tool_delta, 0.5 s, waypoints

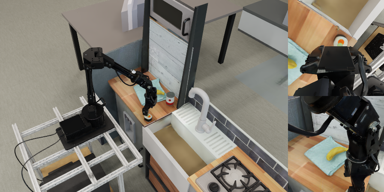R 16 889 827, 0 100 0, -40 0 -92, 49. Camera 945, 0 70 72, 100 0 0

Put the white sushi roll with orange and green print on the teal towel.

R502511507500500505501
